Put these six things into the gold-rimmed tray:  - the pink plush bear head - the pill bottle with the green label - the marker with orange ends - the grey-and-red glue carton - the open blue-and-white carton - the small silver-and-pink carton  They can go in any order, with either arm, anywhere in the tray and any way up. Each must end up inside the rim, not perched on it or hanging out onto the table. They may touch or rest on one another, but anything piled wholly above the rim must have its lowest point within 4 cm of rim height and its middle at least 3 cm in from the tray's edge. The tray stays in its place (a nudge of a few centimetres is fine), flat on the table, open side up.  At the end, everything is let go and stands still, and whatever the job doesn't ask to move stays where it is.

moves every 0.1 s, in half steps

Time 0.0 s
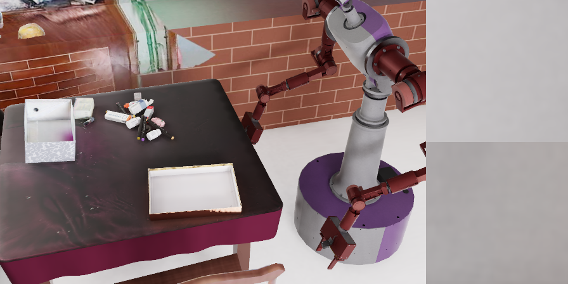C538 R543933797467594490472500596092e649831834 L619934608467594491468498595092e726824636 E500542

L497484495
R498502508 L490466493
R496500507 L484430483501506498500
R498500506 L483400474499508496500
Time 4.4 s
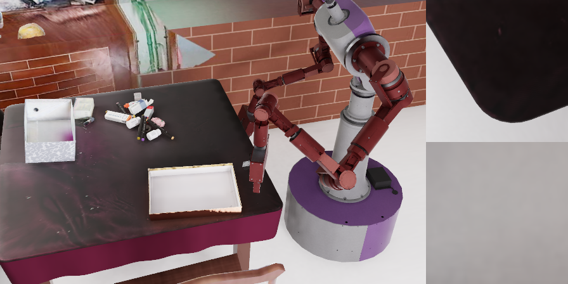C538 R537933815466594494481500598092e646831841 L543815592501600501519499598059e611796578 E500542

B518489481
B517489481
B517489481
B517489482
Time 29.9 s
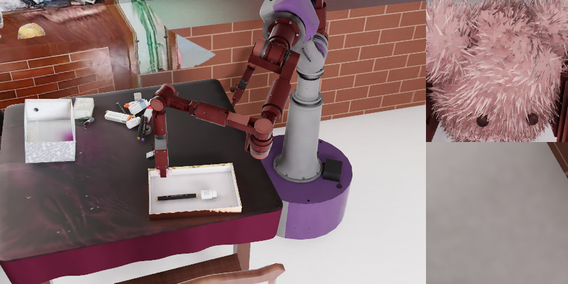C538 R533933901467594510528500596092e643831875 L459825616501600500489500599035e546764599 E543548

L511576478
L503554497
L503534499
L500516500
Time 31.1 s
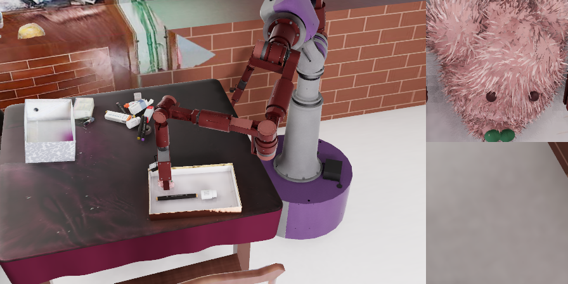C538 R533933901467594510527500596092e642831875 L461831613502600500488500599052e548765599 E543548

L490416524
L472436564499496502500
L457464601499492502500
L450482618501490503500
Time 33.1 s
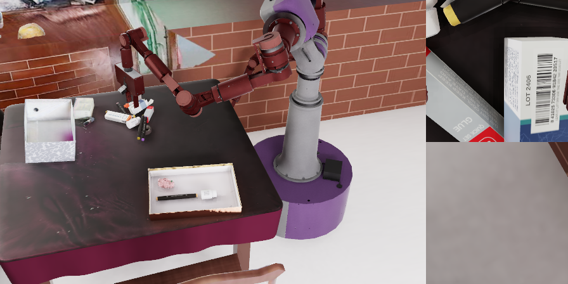C538 R533933901467594510528500596092e642831875 L416820729502600501439500579051e479781675 E543548

L486506540
L494504515
hold
hold
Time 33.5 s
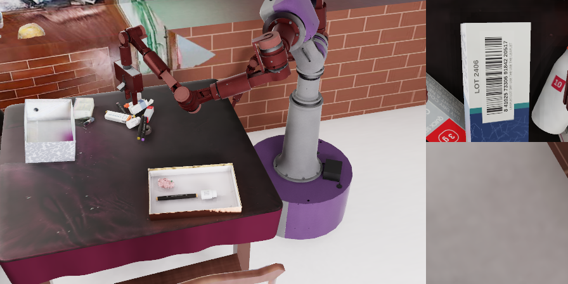C538 R534933902467594510528500596092e643831875 L414821734502600502439500579051e477781679 E543548

hold
L505508504
L509518506
L512536507500498500500
L514550508
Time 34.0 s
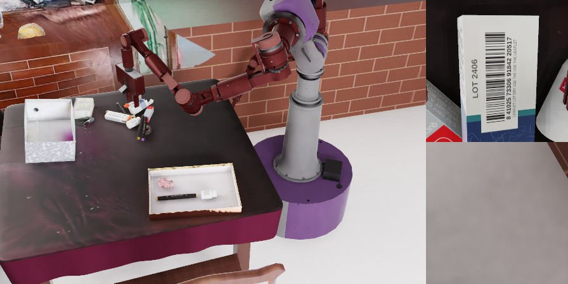C538 R534933902467594510528500596092e643831875 L416826735502600501438500579051e478783679 E543548

L509546504
L502534501
L500526500
L500522500
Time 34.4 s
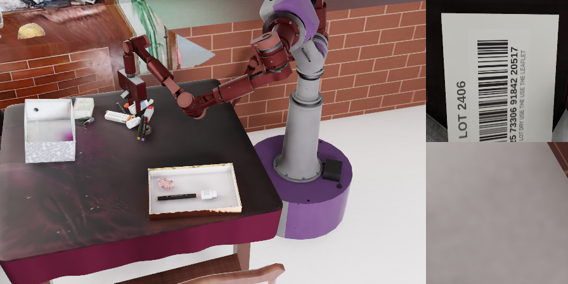C538 R534933902467594510528500596092e643831875 L417832736501600501438500578051e480786678 E543548

L500514500
L500506500
L500502500500498500471
L500502500500498500471
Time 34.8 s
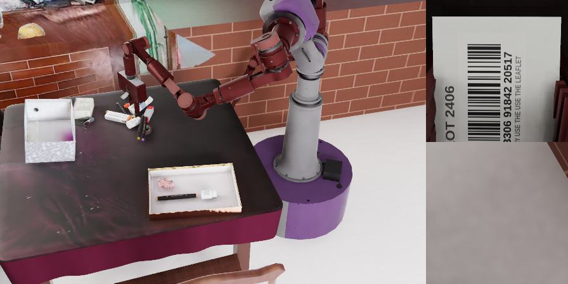C538 R534933902467594510528500596092e643831875 L417834736501600501438500578028e481787678 E543548

L500500500500500500492
hold
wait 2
L500484500500500500505
L500470500
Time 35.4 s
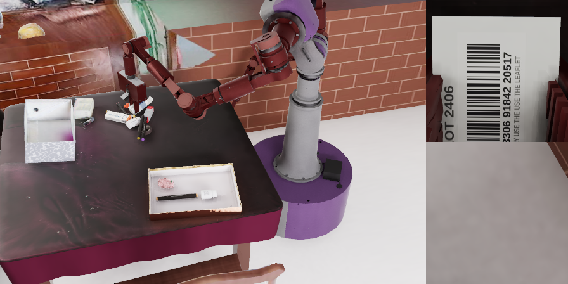C538 R534933902467594510528500596092e643831875 L417833735501600501438500578026e480786678 E543548

L506436491
L512404481
L535426443499502502500
L558456407499506502500
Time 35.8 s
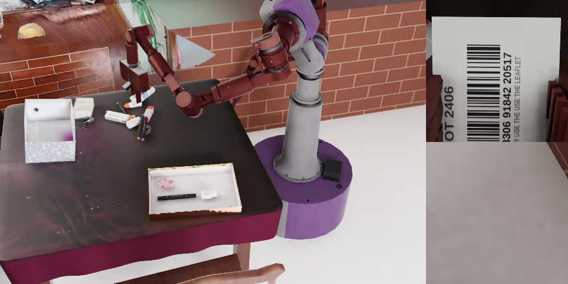C538 R534933902467594510529500596092e643831875 L422817728500600500439500579026e480783672 E543548

L569484390499510502500
L571498386499512504500
L573504385499514504500
L573504385499516504500
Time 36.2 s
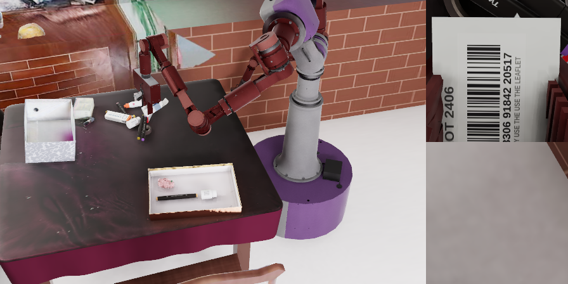C538 R534933902467594510529500596092e643831875 L438815703498600500448499585026e492789649 E543548

L573504387496516505500
L573502385496516505500
L573502385496518505500e600474376
L574502383496520505500e613460377
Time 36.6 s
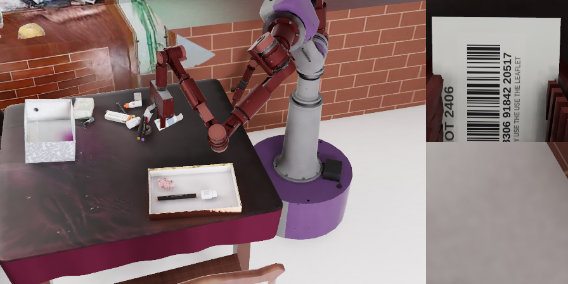C538 R534933902467594510528500596092e643831875 L453816679494600498461499592026e512786625 E543548

L574502383496518505500
L576502384499518504500
L576502384497518503500
L576504384497516503500
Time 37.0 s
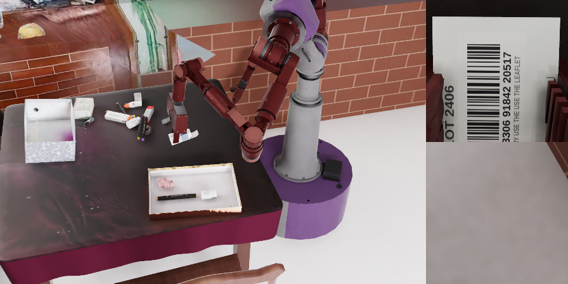C538 R534933902467594510528500596092e643831875 L469815655489599499475498597026e542776604 E543548

L579504383497516503500e658472459
L582508384496514500500e639542501
L585512389498510499500
L578506391499510502500
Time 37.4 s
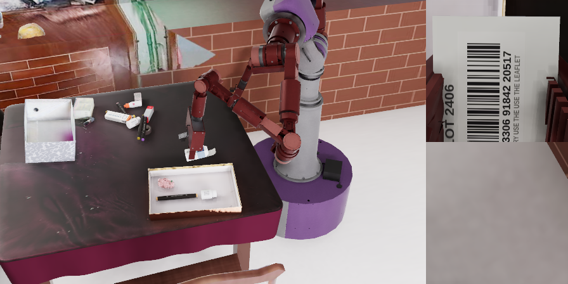C538 R533933901467594510528500596092e642831875 L486815629486599498487500599026e572780603 E543548

L569536403
L560562414
L536574452
L514580486
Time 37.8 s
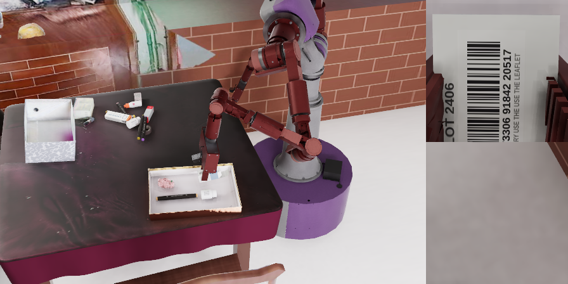C538 R532933901466594510527500596092e642831875 L496828614485599498487500599026e589790611 E543548

L505558498
L502534501e508522518
L499516502e502516512
hold
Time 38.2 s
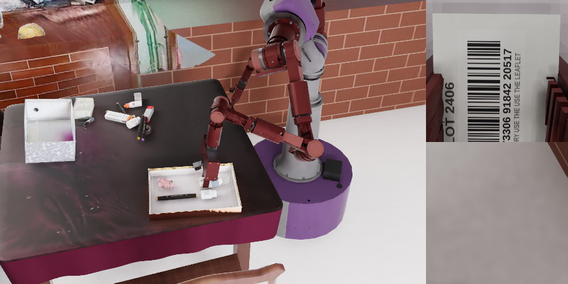C538 R532933901466594510527500596092e642831875 L497834614486599498487500599026e592794614 E543548

hold
hold
L500500500500502500517
L500498500500502500517
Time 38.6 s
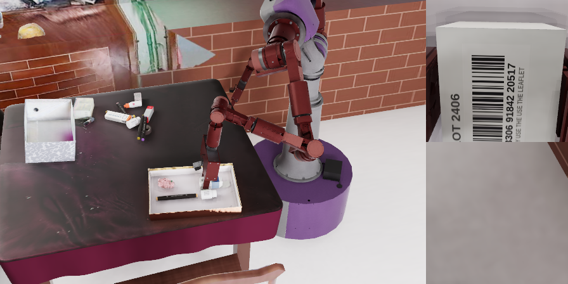C538 R532933901466594510527500596092e642831875 L497834614485599498487500599040e592793614 E543548

L498484499500500500505
L500470500
L490440515
L481416531
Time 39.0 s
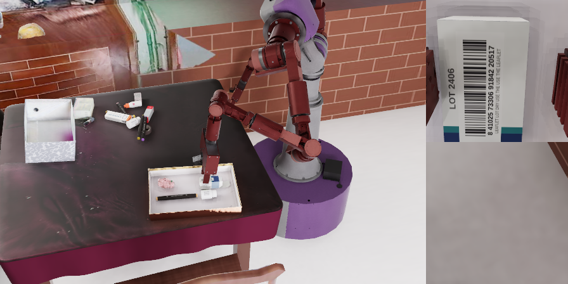C538 R532933901466594510527500596092e642831875 L496826617487599499487500599043e587790611 E543548

L458440567500492500500
L440472599500484500500
L434488609501478498507
L434496609503470499507e378470481
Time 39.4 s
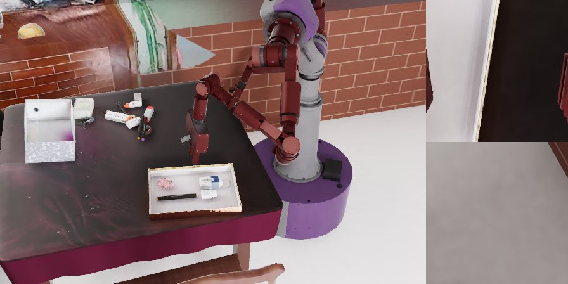C538 R532933901467594510527500596092e642831875 L484820637488599498470499595048e566783604 E543548

L434494609503464499500e369472492
L431492610503460497500
L430492610503458497500
L426492612503456499500
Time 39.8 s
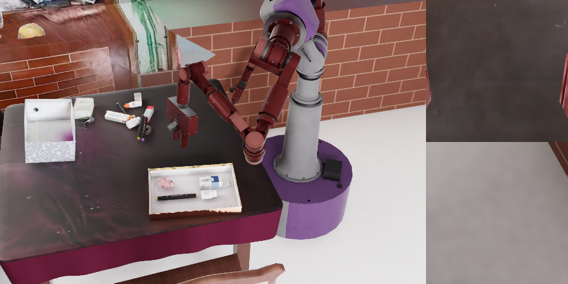C538 R532933901467594510527500596092e642831875 L470820661492600497440498580049e537783609 E543548

L429490616504454500500
L431492617505454498500
L430494618506456496500
L432496619506456496500
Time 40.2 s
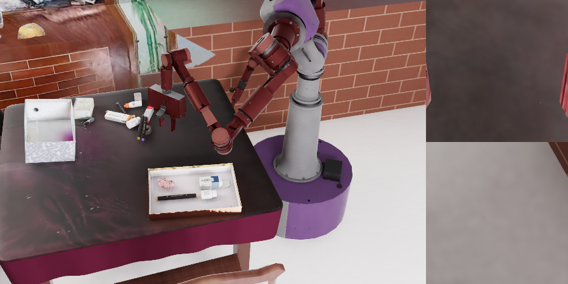C538 R533933901467594510528500596092e642831875 L456819686497600498415498553049e509792631 E543548

L433496617503456497500
L435496618503460497500e416488595
L437496617503466497500e425476588
L435496614503468497500
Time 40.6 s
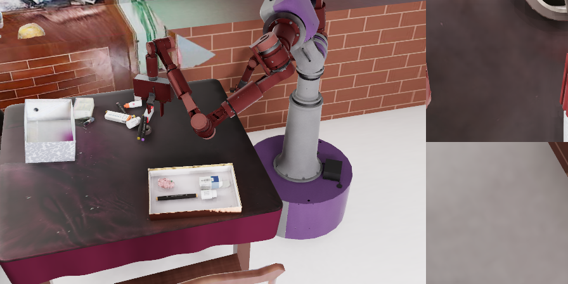C538 R533933901467594510528500596092e642831875 L442819711500600500403500525049e492791652 E543548

L440502605503476499500
L448508596502486501500
L469518561503494499500
L487524527
